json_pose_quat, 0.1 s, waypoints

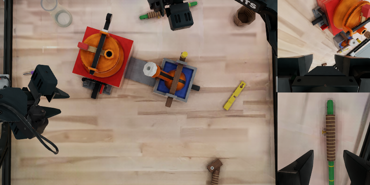R 284 -79 85, -4 16 -99, 98 22 0, 39. L -3 204 205, 1 -63 -77, 71 -54 45, 49. Camera -4 4 865, 4 1 -100, -1 -100 -1
{"right": {"position": [0.284, -0.079, 0.085], "rotation": [0.066, -0.624, -0.777, -0.052], "gripper": 0.039}, "left": {"position": [-0.003, 0.204, 0.205], "rotation": [0.312, 0.868, 0.364, -0.128], "gripper": 0.049}}

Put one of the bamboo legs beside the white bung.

{"right": {"position": [0.293, -0.079, 0.049], "rotation": [0.066, -0.610, -0.788, -0.051], "gripper": 0.038}, "left": {"position": [-0.004, 0.204, 0.206], "rotation": [0.310, 0.868, 0.365, -0.128], "gripper": 0.050}}
